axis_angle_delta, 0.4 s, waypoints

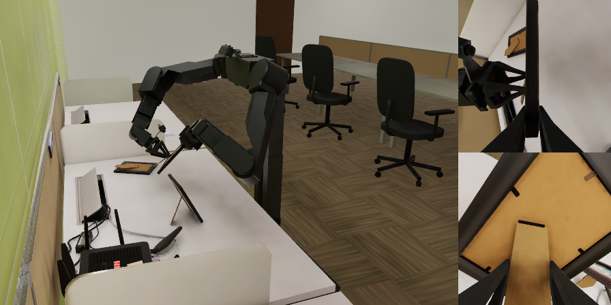R 455 -124 179, -72 32 -62, -1 89 46, 43. L 395 -39 247, 23 -75 -62, -66 35 -67, 14. Base. Camera 839 1625 839, -34 -87 -34, -93 37 0

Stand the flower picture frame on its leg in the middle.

right position: 0.5 -0.9 0.4; rotation: -0.16 -0.92 -0.35 12.9; gripper: 2.8
left position: 0.9 -0.7 -0.3; rotation: 0.08 0.92 0.39 12.0; gripper: 0.0
base: 0.0 0.0 0.1
